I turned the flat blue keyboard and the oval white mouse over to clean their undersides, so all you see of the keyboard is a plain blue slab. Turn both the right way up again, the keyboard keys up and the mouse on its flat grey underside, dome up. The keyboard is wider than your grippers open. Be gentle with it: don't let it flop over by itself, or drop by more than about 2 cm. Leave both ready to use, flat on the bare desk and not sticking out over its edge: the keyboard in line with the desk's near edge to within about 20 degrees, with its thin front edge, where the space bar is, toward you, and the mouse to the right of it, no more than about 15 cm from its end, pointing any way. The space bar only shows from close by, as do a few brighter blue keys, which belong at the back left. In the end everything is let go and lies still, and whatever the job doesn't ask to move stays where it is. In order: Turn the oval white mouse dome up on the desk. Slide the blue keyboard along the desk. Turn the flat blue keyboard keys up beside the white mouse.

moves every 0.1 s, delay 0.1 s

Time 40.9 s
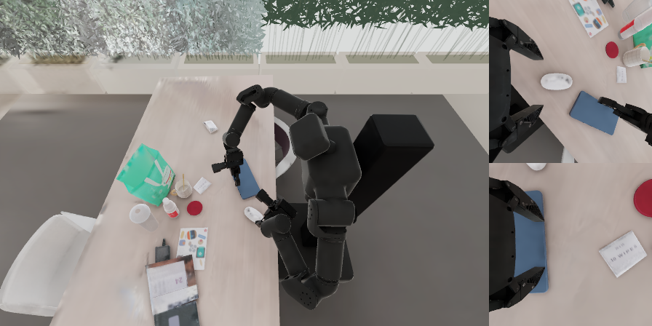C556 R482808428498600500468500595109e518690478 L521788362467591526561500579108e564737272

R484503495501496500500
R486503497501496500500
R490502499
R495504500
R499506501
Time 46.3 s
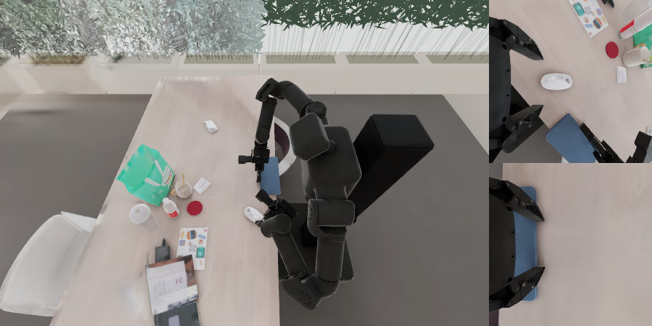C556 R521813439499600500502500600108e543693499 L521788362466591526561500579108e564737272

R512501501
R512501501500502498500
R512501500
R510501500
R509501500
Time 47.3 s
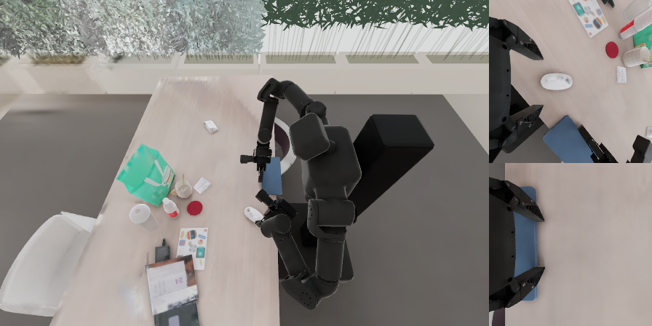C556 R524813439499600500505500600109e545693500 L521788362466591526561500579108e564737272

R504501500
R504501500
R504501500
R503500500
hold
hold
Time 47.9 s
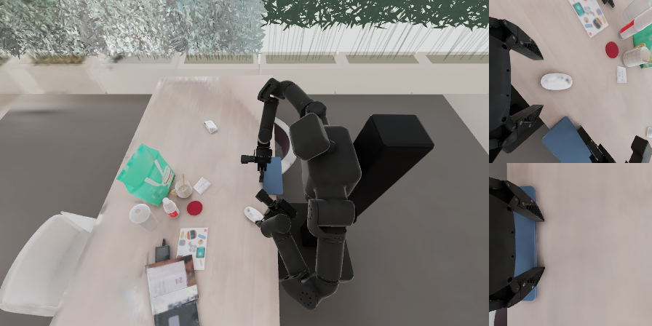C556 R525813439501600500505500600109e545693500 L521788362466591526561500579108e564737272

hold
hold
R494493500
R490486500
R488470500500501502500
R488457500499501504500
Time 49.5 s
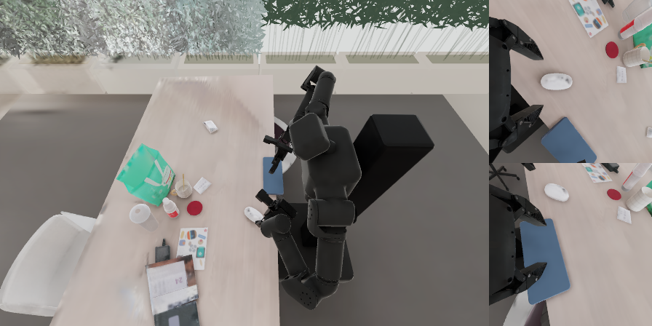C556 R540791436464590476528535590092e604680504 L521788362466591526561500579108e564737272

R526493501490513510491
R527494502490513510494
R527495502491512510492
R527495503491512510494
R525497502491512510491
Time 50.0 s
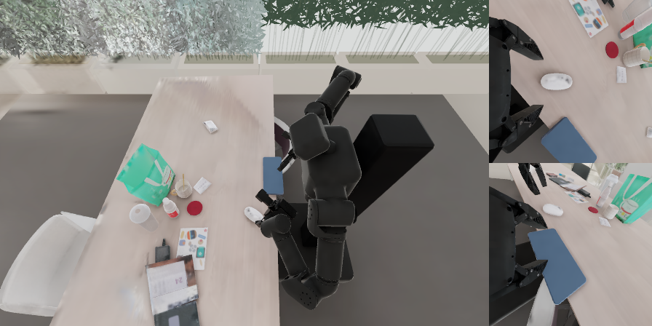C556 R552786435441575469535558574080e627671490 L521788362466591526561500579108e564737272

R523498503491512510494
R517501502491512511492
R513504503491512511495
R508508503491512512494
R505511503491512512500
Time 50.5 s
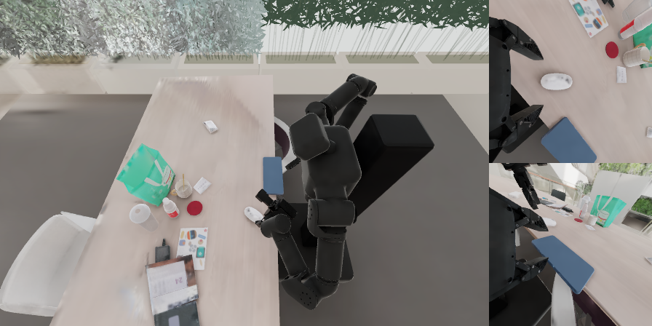C556 R562785434422556471536577553070e640673476 L521788362466591526561500579108e564737272

R502514503491511512494
R500515503491511512500
R499516503491511512494
R499516502491511512500
R499516502491511512495
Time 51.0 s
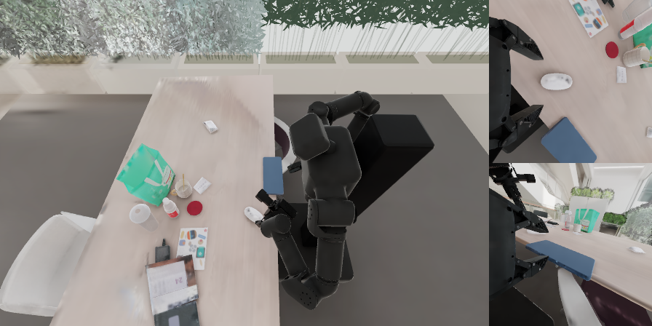C556 R564791435408534480527591530063e647689462 L521788362466591526561500579108e564737272

R499516502491511512500
R499516503491511512495
R499517503492511512500
R496516502493510511495
R493515502493509510500e486535491
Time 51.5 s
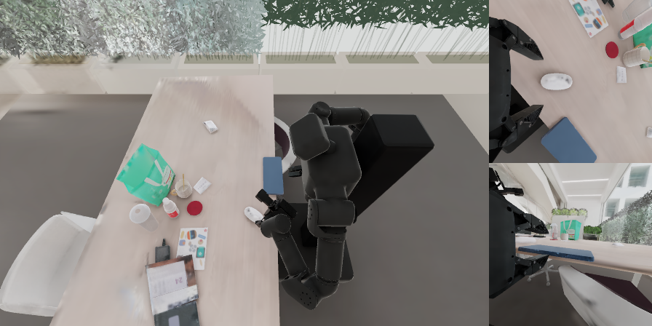C556 R565798435401511496511599509056e647706450 L521788362466591526561500579108e564737272

R488512503494507508500e485530500
R484510500496504506500
R480506502499502504500
R480504502
R482503503e492509511
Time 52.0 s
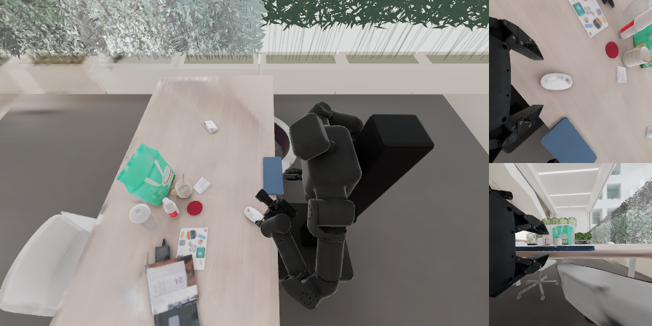C556 R560803435400502505501600499054e641718448 L521788362466591526561500579108e564737272

R485501503e492508513
R486500501
R489500502
R491501503
R492501503
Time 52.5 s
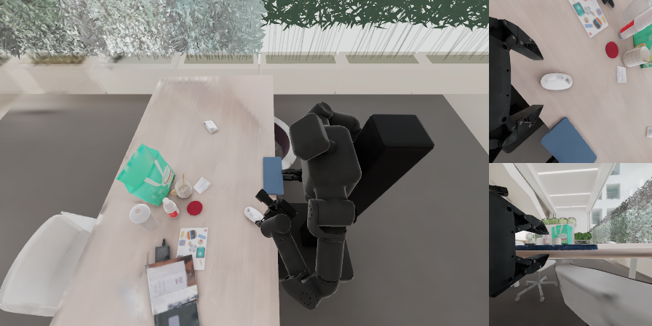C556 R554804435400501505501600499054e639721450 L521788362466591526561500579108e564737272

R492500504e494504509
R492500504e494504511
R491500502
R494500501
R496499502
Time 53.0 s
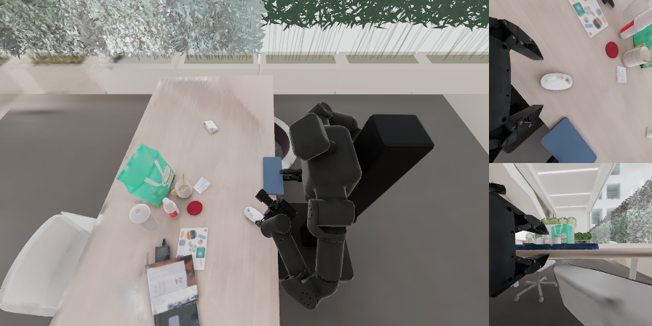C556 R552805436400501505501600499054e637722452 L521788362466591526561500579108e564737272

R497499503
R498499503
R498500503
R498500503
R498500503
R499500502
hold
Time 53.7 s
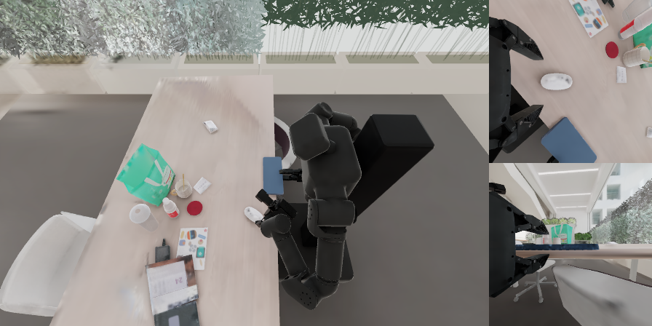C556 R551804436400501505501600500054e637723453 L521788362466591526561500579108e564737272

hold
hold
R499502500500500500486
R499504500500500500486
R499503500499500500460
R500501500499500500460
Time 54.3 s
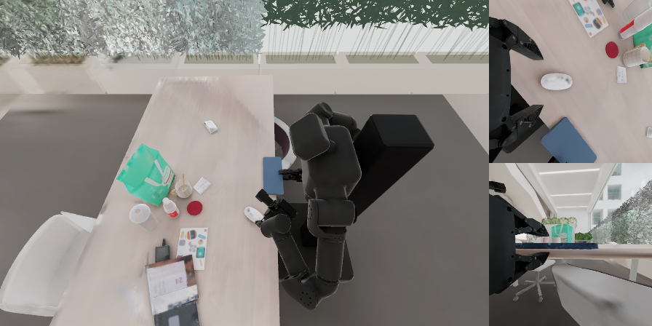C556 R551805436400501505501600500039e637723453 L521788362466591526561500579108e564737272

R500500500500501500467
R500500500500501500485
R500501500500500500487
R500501500500500500487
R500500500500500500487
R499492500
R499483500
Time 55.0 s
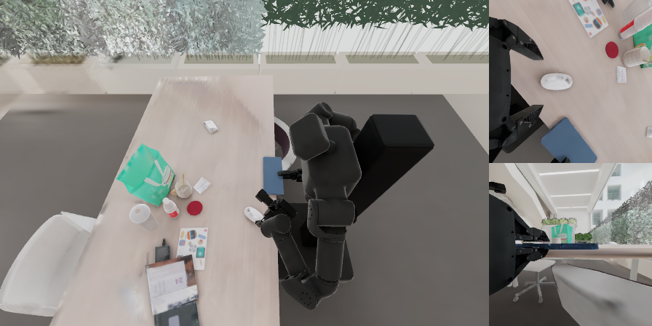C556 R550805436400501505501600500014e637722453 L521788362466591526561500579108e564737272

R494465500
R489453500
R486445500
R486444500
R492465499
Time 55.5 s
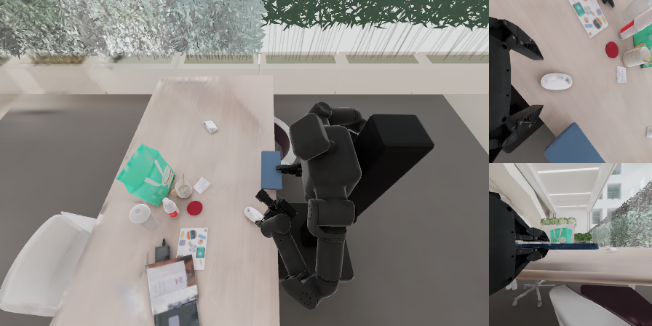C556 R546787437400502505502600500014e642712458 L521788362466591526561500579108e564737272

R498485499
R500497500
R499496500
R499496499
R499496499
R499496499
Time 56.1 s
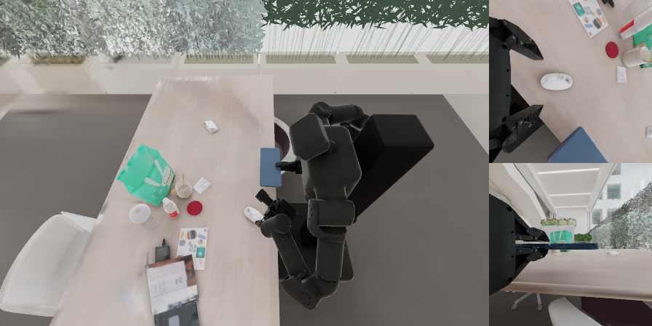C556 R545782437400502505502600500014e643708460 L521788362466591526561500579108e564737272

R499498499
hold
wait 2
R491492495505496504490 L493494505506505503500
R483485491510491509490 L486487509512510505500
R479484490511489511490 L483483506513511507500
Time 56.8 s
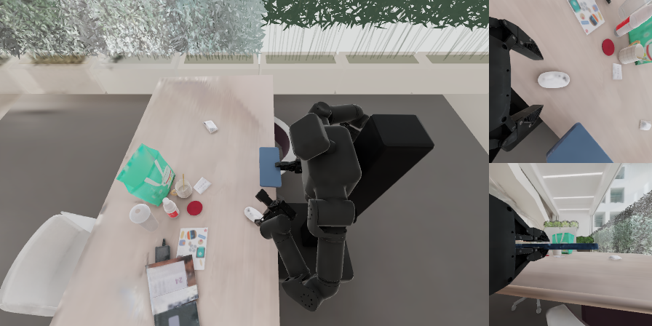C556 R542779435400497501497600505014e642708461 L519787365466588534565496575108e564734270

R478484490512489511490 L483482506513511507500
R478483490512489510490 L485483507513511507500
R478484491512489510490 L485483507514511507500
R478484491512489511490 L487485508514511506500
R478484491512489511490 L486486506513511506500
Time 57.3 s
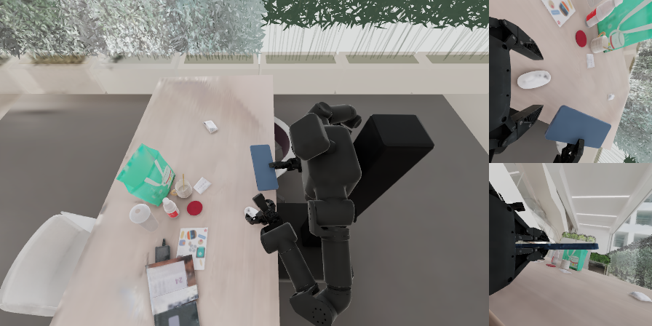C556 R532770429405480477475594522014e636714467 L510777370466570563581488558108e567720257

R478485491512489511490 L486487506513511506500
R478485492512489511490 L485487506513511506500
R478486492512489511490 L485488507513511506500
R478487492512489511490 L484487507513510506500
R478488492512490511490 L483486507514510506500
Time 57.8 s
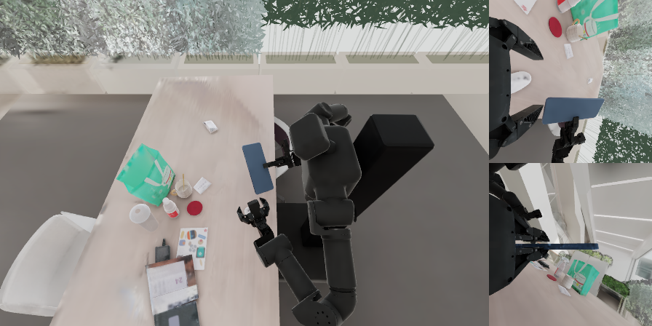C556 R522762423417470453451581533014e627719475 L503768375475547584593486535108e567714254

R478489493512490511490 L482486508514511506500
R479490493512489511490 L482486508514511506500
R479491493512489511490 L481484508515510507500e496532522
R479491493512490511490 L481485508515510507500e493533526
R479491494512490512490 L480485508514510507500
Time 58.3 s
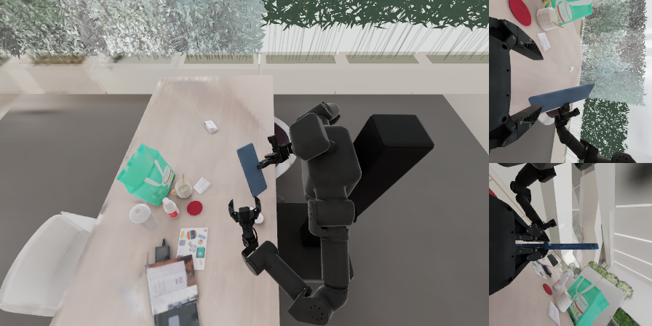C556 R513757417435468431430562536014e615723483 L496759379491521597599491511108e565726262

R478493495512490512490 L480484509514510507500
R478493495512490512490 L481484509514510506500
R479494495511490511490 L487492506508506504500
R479494495511490511490 L493497502503501501500
R478495495512490512490
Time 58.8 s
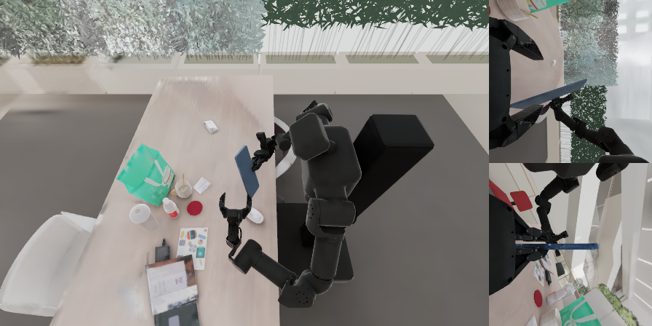C556 R505755413458474413413539531014e601726488 L489753383505500600600500495108e558737274

R479495494512489512490
R479495494511490511490
R478494495511490511490
R478494494511490512490
R478493494511490512490
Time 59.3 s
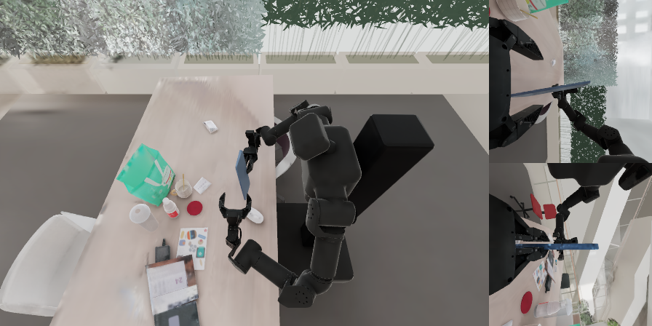C556 R498755409481489402403516517014e587728490 L489753383505500600600500495108e557737274

R480493490509492510490
R482493486506494508490
R488494489502497505490
R492495489
R495497489
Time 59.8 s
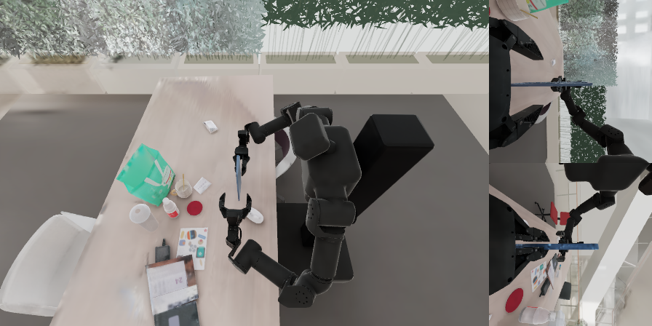C556 R491754404495500400400501505014e575730489 L489753383505500600600500495108e557737274

R497496488499500500490
R497495490
R496495491
R496496492
R497496493
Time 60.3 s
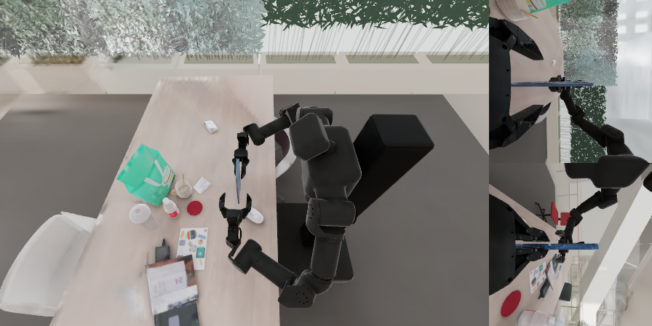C556 R491754399495501400400501505014e574731488 L489753383505500600600500495108e557737274

R497496494
R497496493
R497496494
R497495496
R497496498
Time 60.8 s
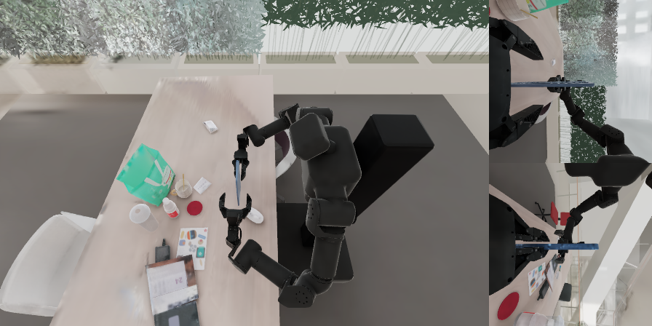C556 R491754397495501400400501505014e574732487 L489753383505500600600500495108e557737274

R497496499
R497496499
R497496499
R498497499
R499498499
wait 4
L502500500500500500477
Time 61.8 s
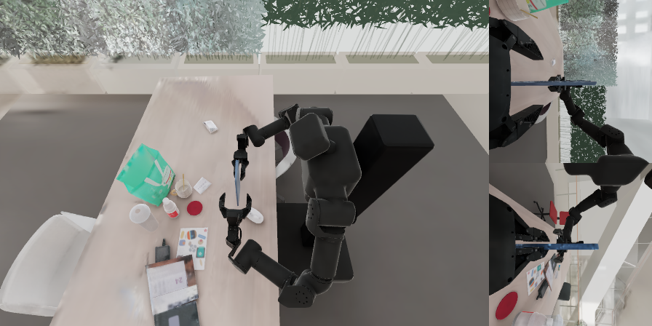C556 R490753397495500400400501505014e574732487 L489753383505500600600500495108e557737274

L504500500500500500477
L503500500500500500460
L501500500500500501460
L500500500499500501460
L500501500499500500460
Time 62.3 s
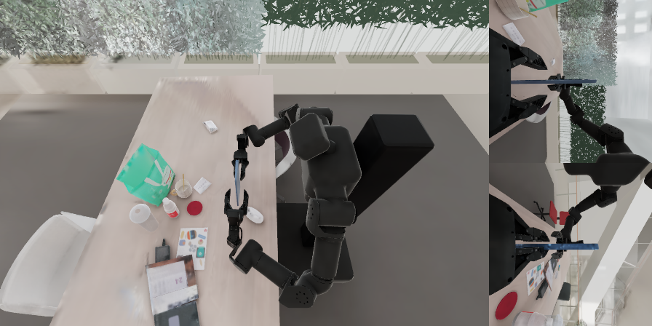C556 R490753397495500400400501505014e574732487 L490753383505500600600500495063e558737274

L500500500500500500460
L500500500500500500460
L500500499500500500469
L500500500500500500483
L500500500500500500491
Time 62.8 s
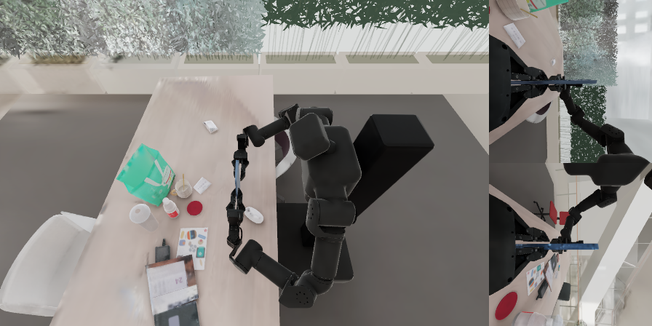C556 R490753397495500400400501505014e574732487 L490753383505500600600500495010e558737274

L500500500500500500491
L500500500500500500491
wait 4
R499500500500500500540
R499500500500500500540
R500502501501500500540
R501503501501500500540 L499497500
R501503501501500500540 L499497500
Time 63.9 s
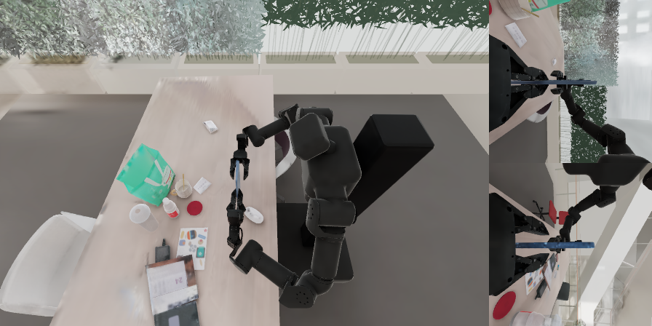C556 R490752396495499400400500505055e573732487 L490754383505501600600499495010e558737274

R501503501501500500534 L500497500
R501502501501500500520 L500497500
R500501501500500500509
hold
hold
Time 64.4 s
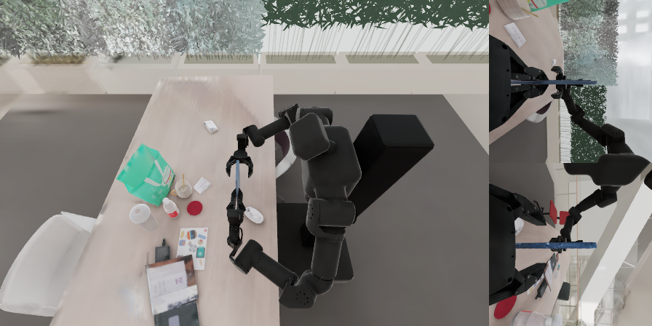C556 R490753397494500400400500506095e574732487 L490753383505500600600500495010e558737274

hold
hold
R501499514500500500512
R502497529500500500512
R501499536501501500510
R501494535501501500505 L502501494496497503491
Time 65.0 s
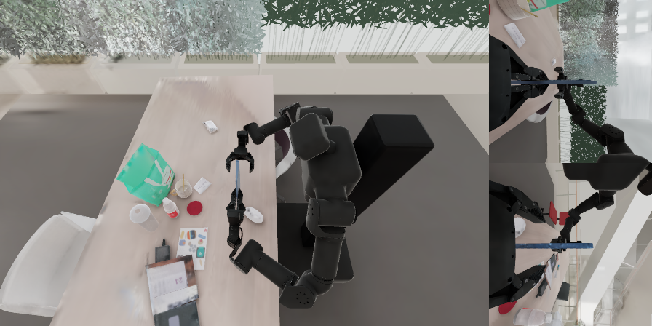C556 R491752403495499400400500505105e575730489 L490753383505500600600500495010e559736273

R501489534 L504502487492495506491
R501487533 L506502485491495507491
R501488532 L507502486491494506491
R502487534 L508502485491494506491
R501487533 L508503485491495507491
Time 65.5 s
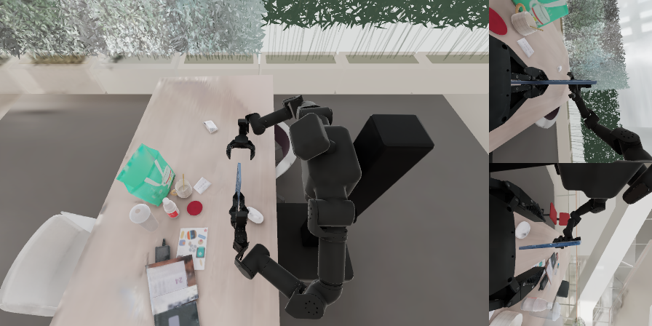C556 R491745420495499400400500505108e577723495 L492753377494513599599510504010e563728264

R500493519 L508504483490494508491
R500499506 L509503480488492509491
L511503478487492510491
L512503478487492509491
L512504478487492509491
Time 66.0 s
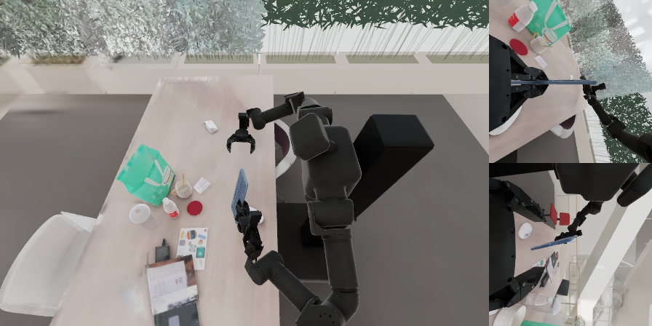C556 R492743426494500400400500506108e578719498 L494754366476530592595527516010e567707252

L513504479486492509491e463407487
L515506479486493509491
L518510481486495508491
L517513477486493508491
L512511476486492509491
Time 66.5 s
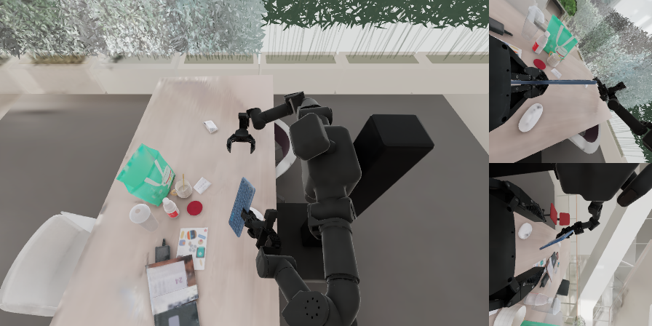C556 R492743427494500400400500506108e578719498 L498756355455544578585548522010e552670249

L511512476486492510491
L510513476487492510491
L511515476487492509491
L512517476487492509491
L512519476488491510491
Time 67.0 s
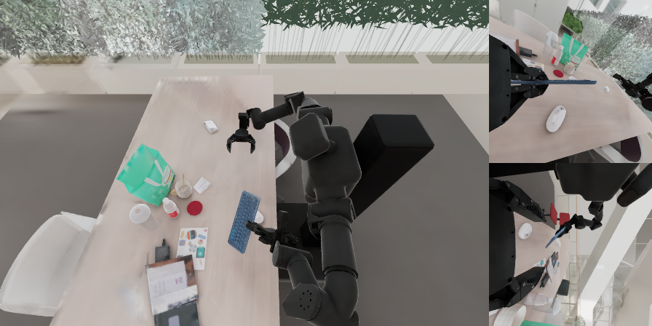C556 R492743427494500400400500506108e578719498 L503763342436551557571567520010e551665251

L512521475488491510491
L512523475488491509491
L512524475488491509491
L508516484493494505491
L508518483493494505491
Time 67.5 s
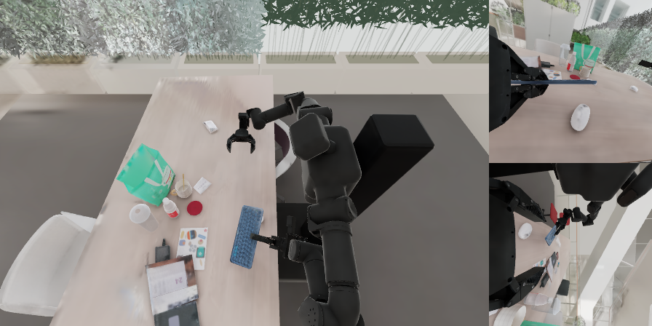C556 R492743427494500400400500506108e578719498 L508773329420549535556581514010e562684247

L506520477489493509491
L509519480492494505491
L509518482493494505491
L504514482491495508491
L508519481491494506491
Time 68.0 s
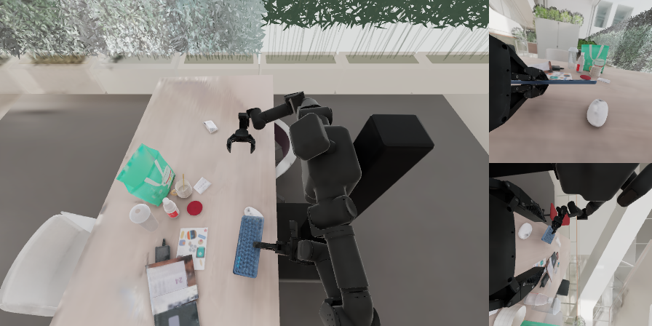C556 R492743427494500400400500506108e578719498 L511781321412543521546589508010e579698248

L503509489495497504491
L501506491496497504491
L500505490495497505491
L501507490495497505491
L500504492496498504491
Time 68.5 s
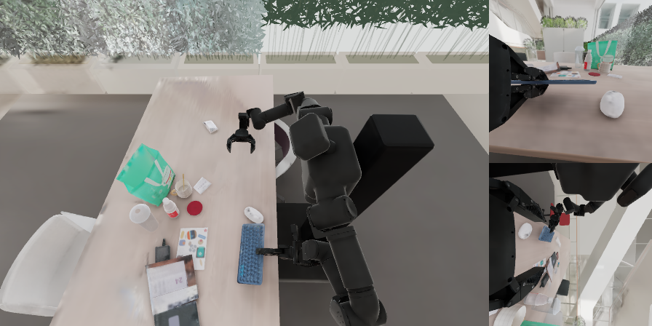C556 R492743427494500400400500506108e578719498 L514788315409540511540591503010e589706253

L499502494496499504491
L499501495497499504491
L499501495497499503491
L499500495497499503491
L499500495497499503491
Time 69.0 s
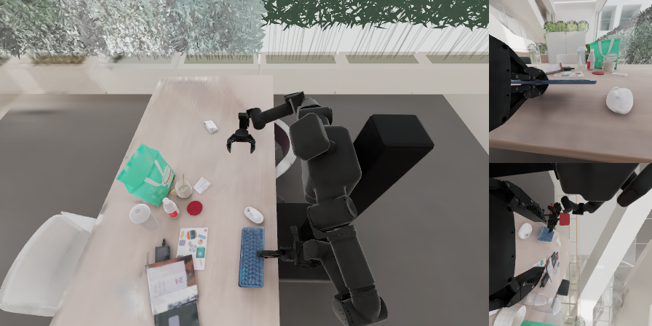C556 R492743427494500400400500506108e578719498 L514790313407537507537593500010e592710255

L500500495497499503491
L499499497498500503491
L498498499
L497497499
L497496499
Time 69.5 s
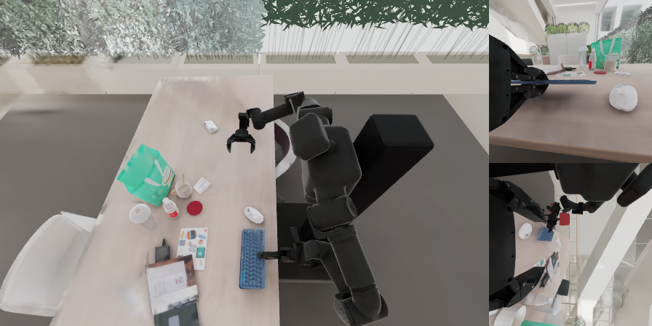C556 R492743427494500400400500506108e578719498 L515791312407536505536593499010e594711256

L498496499
L498496499
L498498499
hold
hold
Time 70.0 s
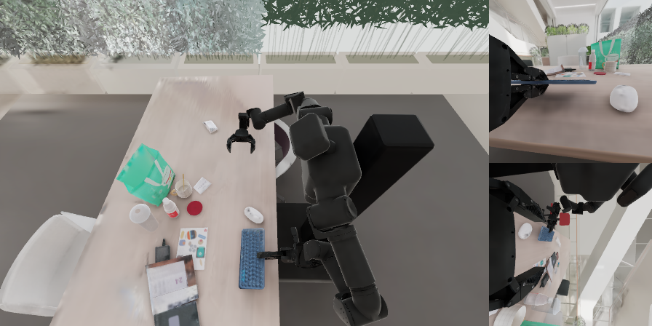C556 R492743427494500400400500506108e578719498 L515791311406535505535594499010e594711256

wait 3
L495505500
L491510499
L489514499
L489514499
L494511499
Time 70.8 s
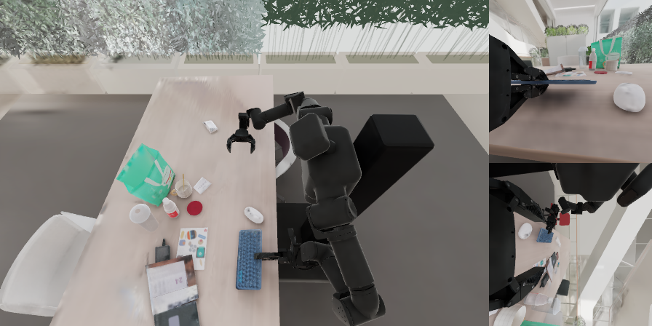C556 R492743427494500400400500506108e578719498 L511794311406534505534594498010e593714257

L499508500
L501505500500500499517
L501503500500500499517
L501502501500500499515
L501502501500500499506
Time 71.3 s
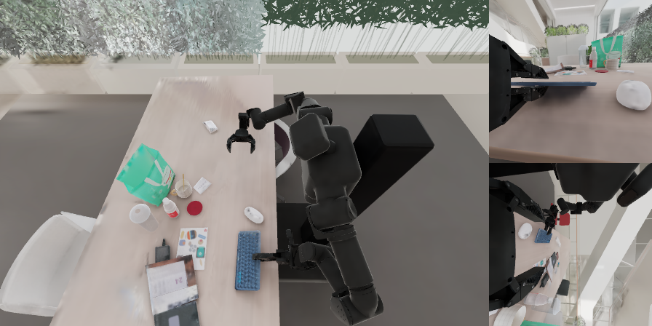C556 R492743427494500400400500506108e578719498 L509796311406534505534594498023e593716258

L502502500
L502502500
L501502500
hold
L503503500500500491505
L504505500499500483505
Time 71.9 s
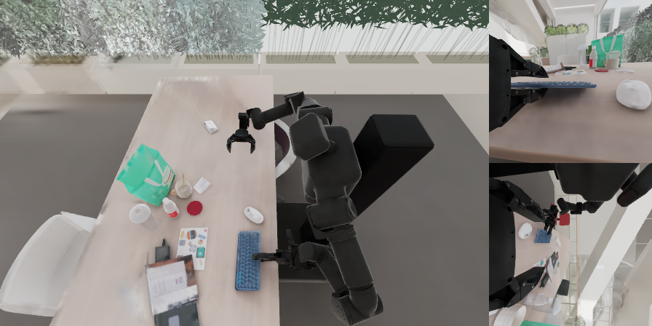C556 R492743427494500400400500506108e578719498 L510797311407537505537593498027e592715257

L503502501499500482509
L504503501499500482506
L504503501499500481509
L504502501500500481507
L505500501500500485507
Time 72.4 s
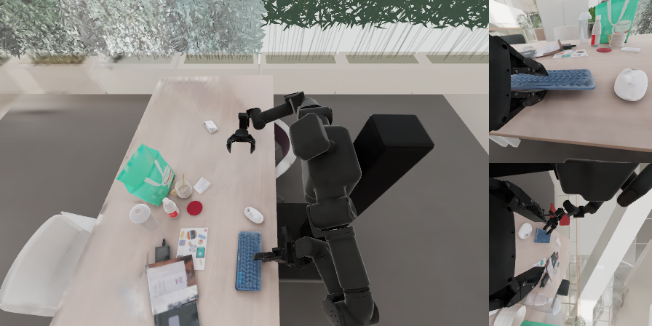C556 R492743427494500400400500506108e578719498 L513801311426567503567574496038e584709252

L505499500499500488505
L509498499499500494506
L509495499
L510488499500500499527
L509481499500500499525
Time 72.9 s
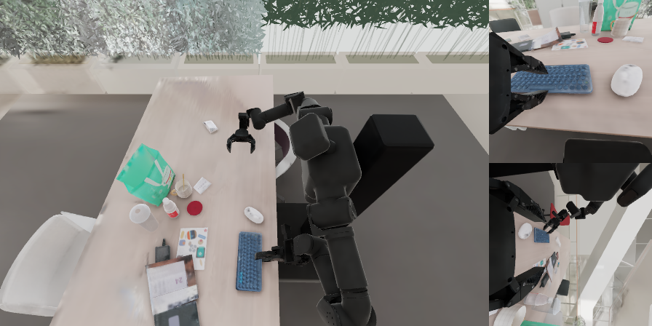C556 R492743427494500400400500506108e578719498 L517799311435576503576565496049e579704250

L502474495500501506539
L500474490501500510528
L498475485501500514534
L494474484500501517523e463472496
L498487488499501509515
